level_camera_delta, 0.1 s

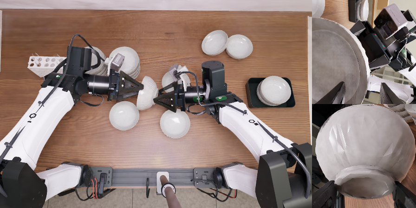R 14 609 203, -96 26 3, 21 68 71, 57. L -51 557 210, 96 27 0, 27 -96 3, 37. Camera 785, 1 96 28, 100 -1 0

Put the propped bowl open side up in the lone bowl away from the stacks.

R500500500500500500460 L507500509502497501501
